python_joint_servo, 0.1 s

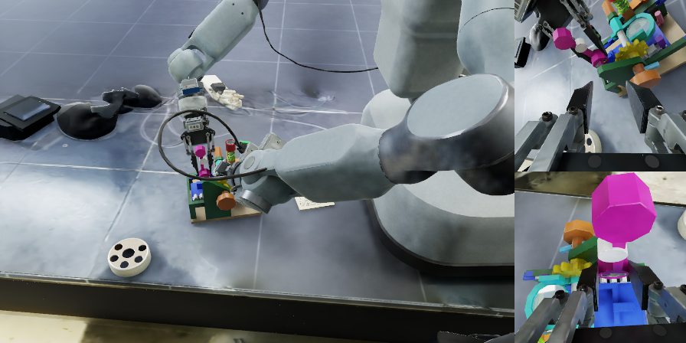R joints -2 71 -70 45 42 9 -55, 497 30 150, -16 68 -71, 98 17 -5, 31. L joints 11 -26 65 -95 -2 -14 12, 439 129 222, 34 -71 -62, -79 14 -60, 34. Camera 368 863 873, -1 -76 -65, -100 2 0
right.servo_j([-0.033, 1.242, -1.225, 0.778, 0.730, 0.161, -0.959])
right.gripper.move(0.031)
left.servo_j([0.191, -0.460, 1.126, -1.655, -0.035, -0.251, 0.209])
left.gripper.move(0.034)

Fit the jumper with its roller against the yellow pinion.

right.servo_j([-0.034, 1.243, -1.225, 0.783, 0.729, 0.157, -0.954])
right.gripper.move(0.000)
